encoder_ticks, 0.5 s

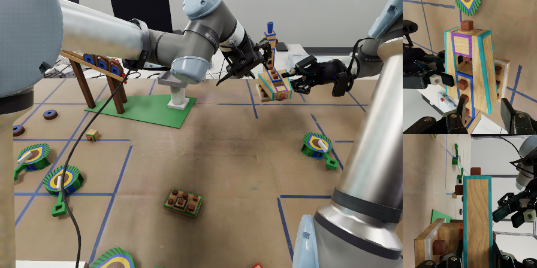R joints 63 -51 74 -38 -35 101, 618 -296 218, -10 98 -14, -4 14 99, 32. L joints -119 -118 -89 -21 72 136, 593 -199 262, 40 -59 -70, 0 77 -64, 44. Camera -67 -31 587, 74 2 -67, 2 -100 -1
2763,1471,2885,1612,1654,3201,32,689,707,1037,1805,2865,3591,44

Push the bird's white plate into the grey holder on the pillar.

2763,1471,2886,1612,1654,3202,0,641,655,1169,1668,2999,3598,44
